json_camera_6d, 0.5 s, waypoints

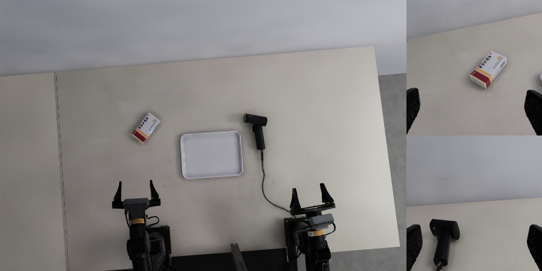R 383 196 1278, -16 -98 11, 98 -15 12, 100. L -239 176 1255, -13 -84 53, 98 -2 22, 100. Camera 1519, 0 -5 -100
{"right": {"position": [0.383, 0.196, 1.278], "rotation": [0.103, -0.131, -0.986, 0.981, -0.148, 0.122], "gripper": 0.100}, "left": {"position": [-0.239, 0.176, 1.255], "rotation": [0.174, -0.548, -0.818, 0.976, -0.017, 0.219], "gripper": 0.100}}

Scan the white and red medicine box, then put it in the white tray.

{"right": {"position": [0.383, 0.196, 1.278], "rotation": [0.103, -0.131, -0.986, 0.981, -0.148, 0.122], "gripper": 0.100}, "left": {"position": [-0.253, 0.034, 1.343], "rotation": [0.424, -0.763, -0.488, 0.899, 0.419, 0.127], "gripper": 0.100}}
